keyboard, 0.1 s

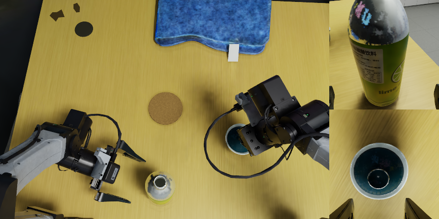R 223 727 204, -10 98 18, 88 1 47, 49. L -67 742 101, 91 29 -30, -32 1 -95, 98. Camera 845, 1 94 35, 100 -1 0

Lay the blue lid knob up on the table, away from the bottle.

R> x1
